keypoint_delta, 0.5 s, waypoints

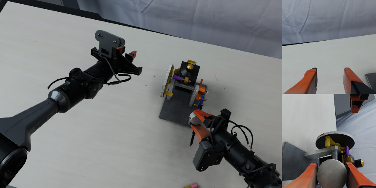R 159 724 260, -56 33 76, 19 -84 50, 34. L -41 707 475, 45 50 74, 87 -7 -48, 33. Camera 895, 0 91 42, 100 0 0

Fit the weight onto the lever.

R498495498501465517488522482 L507495496506497499512458518
